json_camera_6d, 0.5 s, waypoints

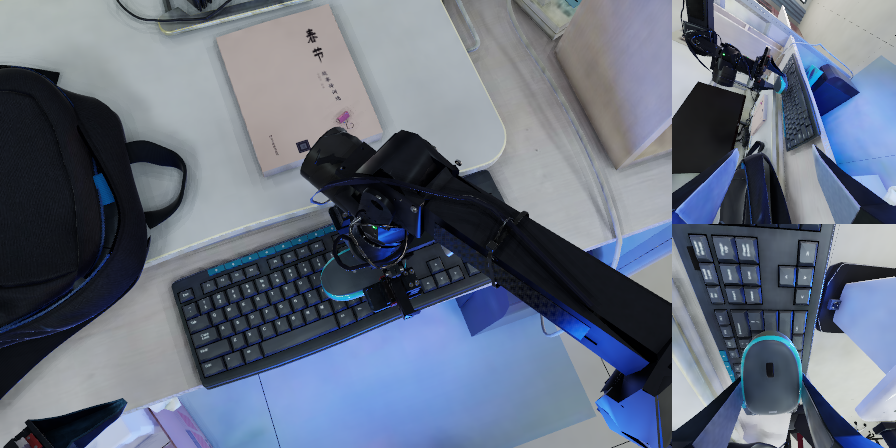R 36 52 740, -8 38 92, 38 86 -33, 58. L -204 209 614, 67 -55 50, 16 76 63, 85. Camera 795, 0 -33 -94
{"right": {"position": [0.036, 0.052, 0.740], "rotation": [0.920, -0.325, 0.217, 0.383, 0.864, -0.326], "gripper": 0.058}, "left": {"position": [-0.204, 0.209, 0.614], "rotation": [0.725, 0.340, -0.599, 0.161, 0.762, 0.627], "gripper": 0.085}}

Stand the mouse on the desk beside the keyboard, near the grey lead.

{"right": {"position": [0.147, 0.007, 0.748], "rotation": [0.554, -0.762, 0.336, 0.832, 0.518, -0.197], "gripper": 0.017}, "left": {"position": [-0.204, 0.209, 0.614], "rotation": [0.726, 0.338, -0.598, 0.161, 0.762, 0.627], "gripper": 0.085}}
